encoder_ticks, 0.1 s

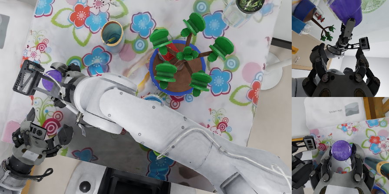R joints -35 -98 11 -74 -47 -6 49, 310 297 148, 9 71 -70, 99 -12 0, 59. L joints 137 -49 -79 -102 -91 -31 -55, 216 265 180, 90 -41 15, 26 77 58, 89. Camera 281 65 849, 6 0 -100, 24 -97 2
1647,930,2177,1212,1518,1980,2603,59,3606,1492,1148,882,1012,1696,1422,89

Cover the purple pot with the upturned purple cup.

1638,928,2168,1237,1510,1972,2581,52,3606,1492,1148,882,1012,1696,1422,89
